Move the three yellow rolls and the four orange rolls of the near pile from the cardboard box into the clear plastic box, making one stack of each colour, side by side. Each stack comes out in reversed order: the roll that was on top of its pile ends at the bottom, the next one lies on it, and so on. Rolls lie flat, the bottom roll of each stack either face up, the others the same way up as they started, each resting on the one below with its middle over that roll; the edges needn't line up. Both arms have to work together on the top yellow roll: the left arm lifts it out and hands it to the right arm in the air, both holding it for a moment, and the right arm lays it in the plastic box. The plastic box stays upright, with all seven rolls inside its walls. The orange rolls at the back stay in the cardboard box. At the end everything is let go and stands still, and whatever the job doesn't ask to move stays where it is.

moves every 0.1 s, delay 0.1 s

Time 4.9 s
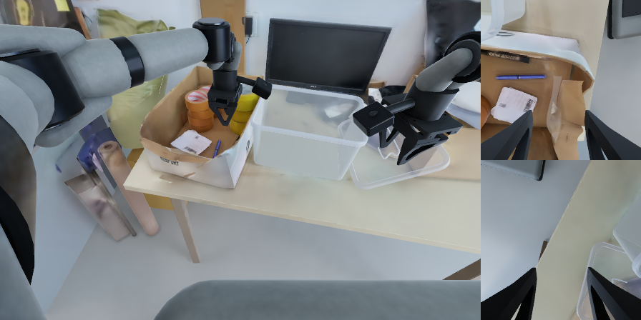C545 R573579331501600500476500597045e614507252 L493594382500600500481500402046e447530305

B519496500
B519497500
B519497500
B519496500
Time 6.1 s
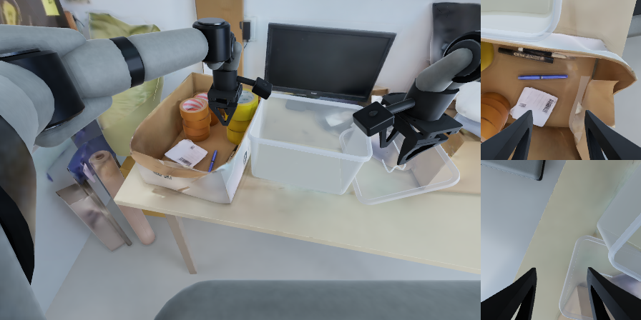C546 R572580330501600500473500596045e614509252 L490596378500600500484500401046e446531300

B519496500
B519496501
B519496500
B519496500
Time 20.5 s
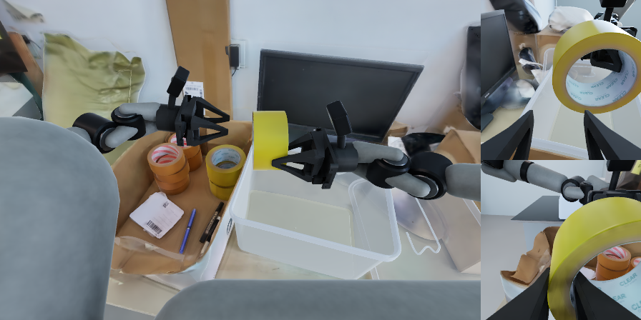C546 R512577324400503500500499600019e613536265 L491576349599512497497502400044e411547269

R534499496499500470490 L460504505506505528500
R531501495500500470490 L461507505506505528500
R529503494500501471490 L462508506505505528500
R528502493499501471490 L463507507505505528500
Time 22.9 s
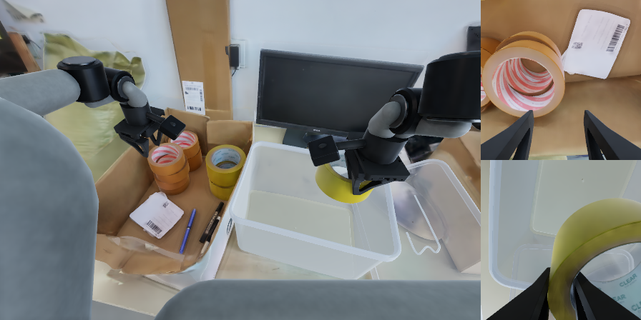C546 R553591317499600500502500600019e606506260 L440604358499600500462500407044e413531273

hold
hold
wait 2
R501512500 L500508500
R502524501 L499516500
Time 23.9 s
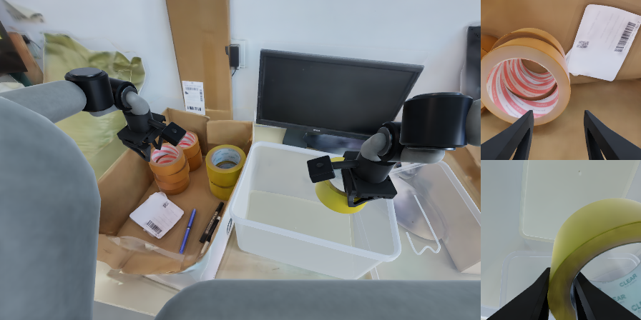C546 R556608319500600501505499600019e607515266 L439610359499600502463501407044e414535274

R498559499499497500490e495533523 L502523497
R497556499 L502523496
R494547498499497502490 L502522496
R494540496 L502522495
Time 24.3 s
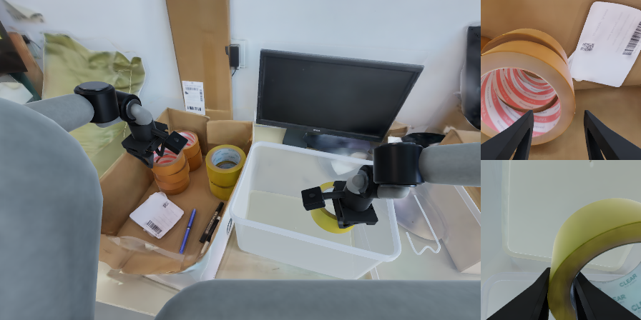C546 R558630319501600500504500600019e606527273 L439618360499600502463502407044e415539275

R494527498 L502515495
R493519499 L503508495
R493511501 L502503497
R493507501 L501502497
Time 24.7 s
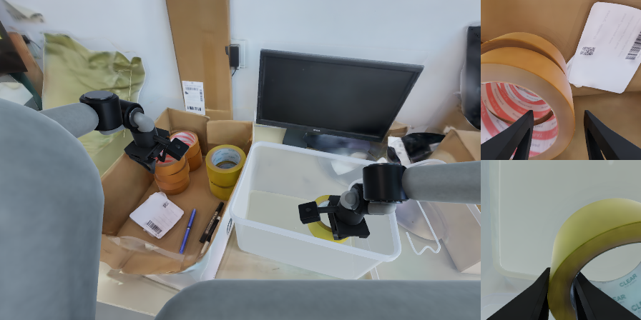C546 R558640318501600499504501600019e605534276 L439622359499600501463501407044e415541276

R495505501 L501502497
R495504501 L501502498
R495503501 L501502497500501500486
R494501501 L501501498500500500486
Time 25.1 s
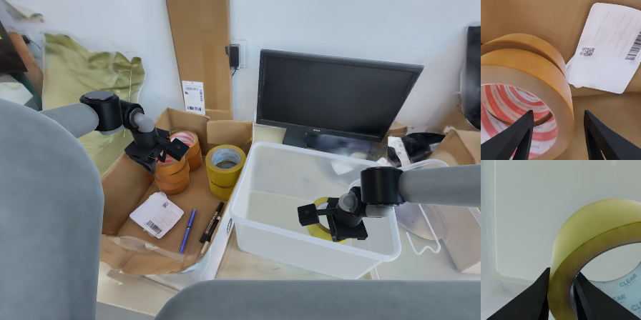C546 R558643318501600499504501600019e605536277 L439622359499600501463501407044e415541276

R494500501 L500501499500500500492
R494499502
R495500502
R496500501
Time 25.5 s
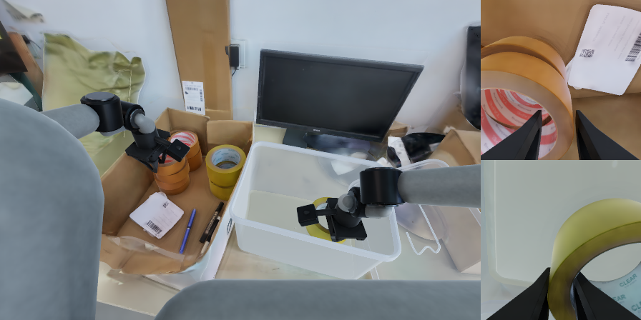C546 R558643318500600499503501600019e605536277 L440622359500600501462501407029e415541276

R498500500500500500527 L500500500500500500470
R499500500500500500527 L500500500500500500470
R499500500500500500523 L500500500500500500483
R501501497499500499505 L500500500500500500485
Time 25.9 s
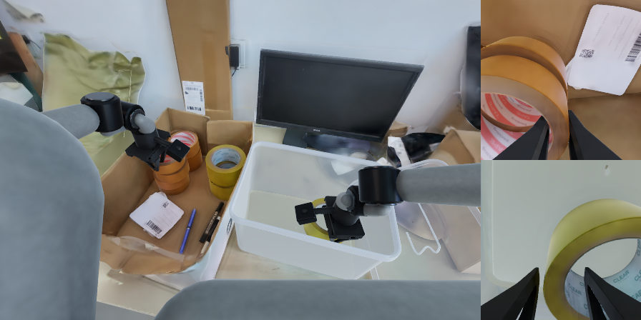C546 R557643319500600500502500600042e604536277 L440622359500600501462501407016e415541276

R501501497 L500500500500500500485
R500501498 L500500500500500500485
R501501498
R501501498
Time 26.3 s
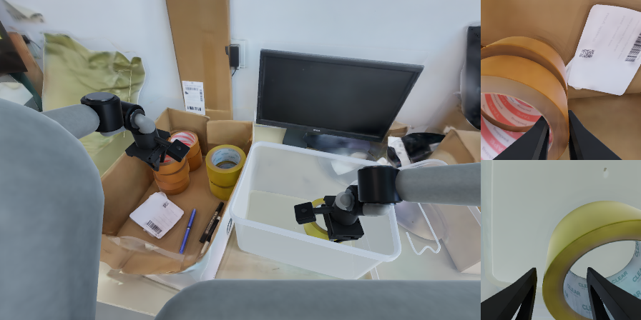C546 R556643319500600500502500600044e604536277 L440622359500600501462501407016e415541276

R501501498
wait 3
R500486499 L500489500
R500472500 L500479500
R500449501 L503459498
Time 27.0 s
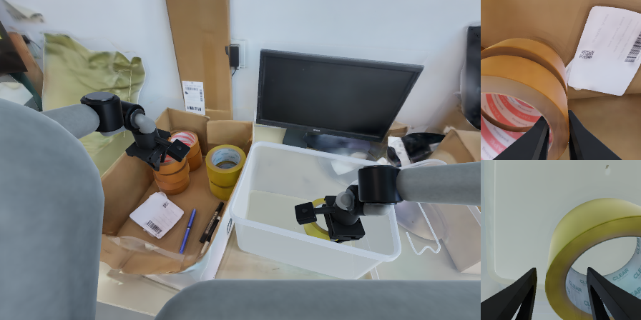C546 R556640319501600500502500600044e604534276 L440621358500600501462501408015e415540275

R503437501 L505443499
R503428502 L518437496501498501490
R503427502 L530441491501497501490
R509427499501498500500 L546457484
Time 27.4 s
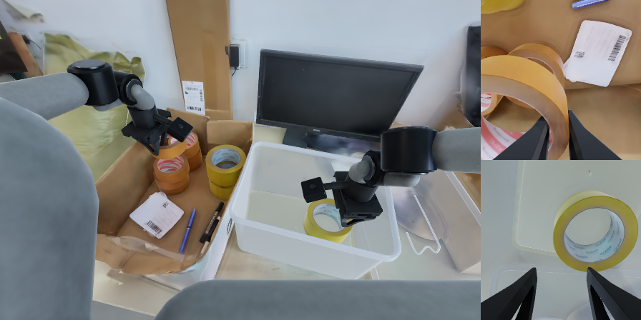C546 R556619319500600500501500600044e606521271 L444605357500600501463501407015e413532273

R514427498502494501500 L554472479500498501490
R532440490501489501500 L560487476
R546453484501486500500 L565493476500499500490e515493517
R562474476501486499500 L567494478500499500490e520494523
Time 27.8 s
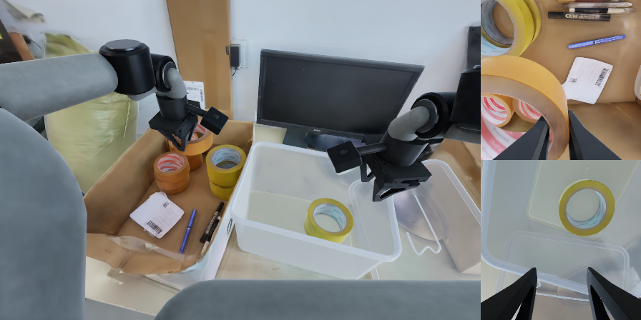C546 R564590316500600500488500599044e607504248 L467594347499600500467500406015e416527275

R567487473501485500500 L567492481502499499490
R572494472500486500500 L569491482503499499490
R572496472500487499500 L568493479
R561497474500488500500 L567497477500500500490e540498533
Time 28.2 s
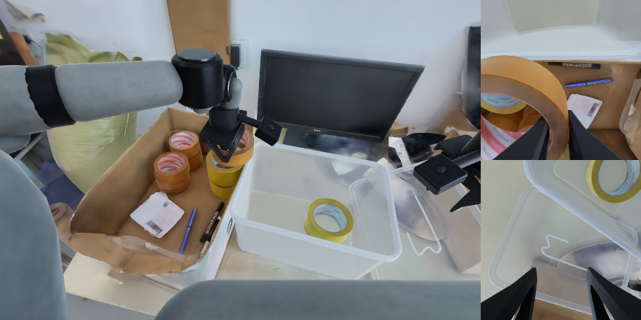C546 R586585307500600501468499595044e606502224 L490593339499600500470500404015e423527283

R553498477500491500500 L566496478e546496533
R537499485500494500500 L554503485502500500490
R526498491501497500500 L542513489
R512498496 L523520493
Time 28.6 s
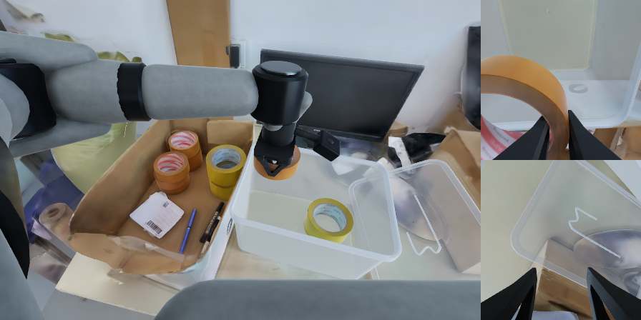C546 R607585298501600499455501589044e604502216 L514594330500600500471500404015e439528296

R505499498 L511521498
L503512501
L499504502
L501499502
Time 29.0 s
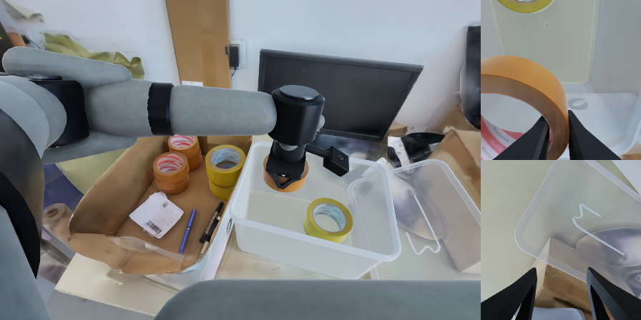C546 R610585297500600500454500589044e604502215 L520601327500600499471499404015e445533299

L501499502
L501498502
L501498502
L500499502
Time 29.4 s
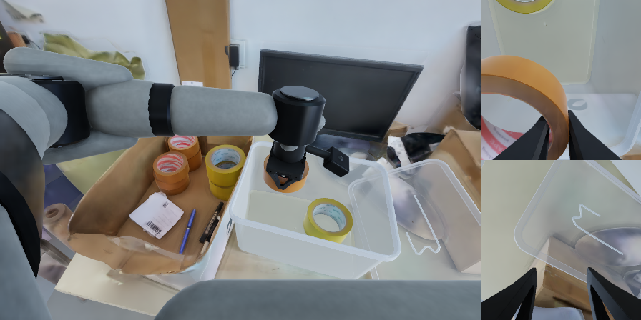C546 R610585297500600500454500589044e604502215 L520601327500600499471499404015e445534299

L500499502
L500499502
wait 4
L500515500
L500529500
L501552497
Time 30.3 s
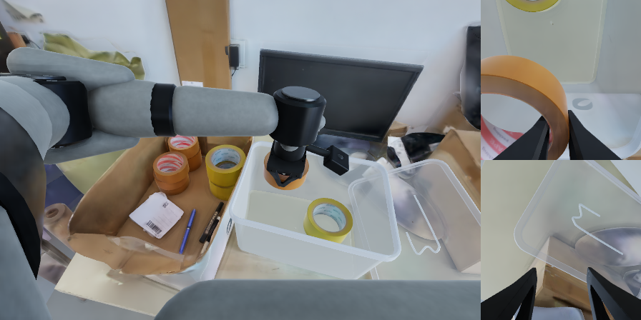C546 R610585297500600500454500589044e604502215 L520603330499600503472502404015e446535299

L502565495
L504569495
L504567494
L505558494
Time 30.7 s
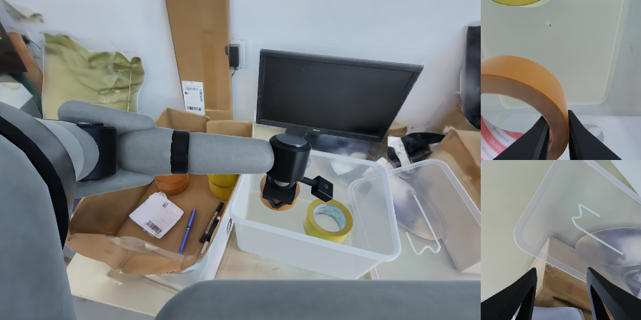C546 R610585297500600500454500589044e604502215 L520624330498600502472502404015e447548299

L504550493
L505535494
L504524495
L504514495
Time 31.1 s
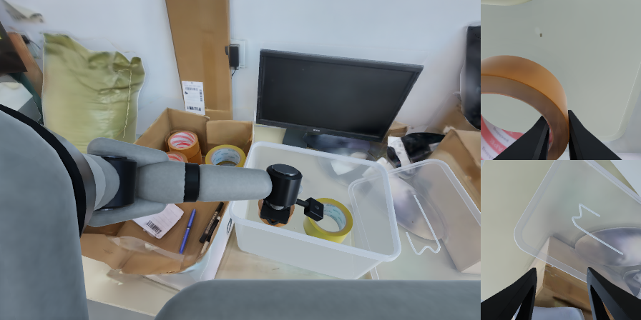C546 R610585297500600500454500589044e604502215 L520645330498600501473501404015e451561297

L504509496
L503507496
L503507497
L503505497
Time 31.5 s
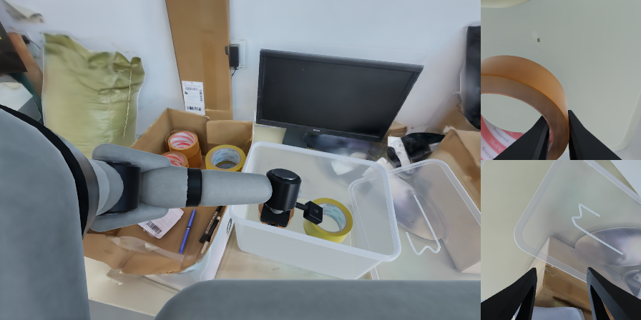C546 R610585297500600500454500589044e604502215 L520648330498600501472501404015e451563296

L503503496
L503501496499500499530
L503500496499500499530
L503501496499500499526
